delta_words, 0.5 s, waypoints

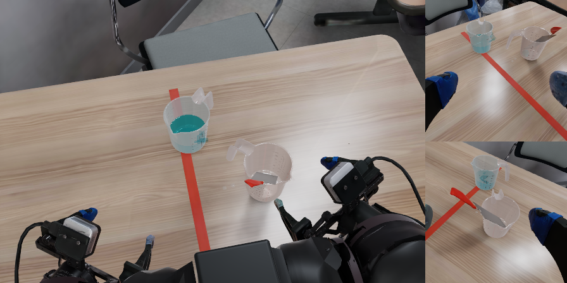R 136 741 403, -60 31 73, 75 -10 66, 94. L -133 738 329, 44 29 85, 89 -4 -45, 92. Camera 953, 0 84 54, 100 0 0

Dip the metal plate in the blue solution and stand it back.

R right 45 down 10 near 14 tipright 1 L right 67 down 4 away 24 tipnear 5 cw 4 close 16
